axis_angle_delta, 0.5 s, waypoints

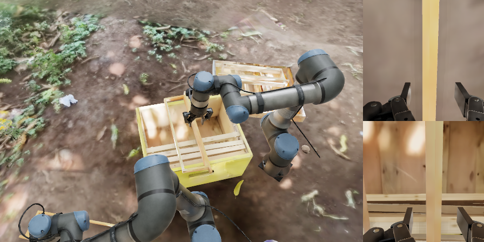R 375 -49 296, 8 -1 -100, -54 -84 -4, 56. L 463 699 62, 7 -2 -100, 56 -83 6, 57. Camera -124 580 1349, 42 -44 -79, -73 -69 0

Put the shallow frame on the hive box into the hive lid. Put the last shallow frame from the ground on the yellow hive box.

right position: 0.0 -0.1 -3.4; rotation: -0.23 -0.65 0.73 0.6; gripper: 4.1
left position: -0.1 0.0 -3.8; rotation: -0.92 0.40 0.02 0.6; gripper: 4.1
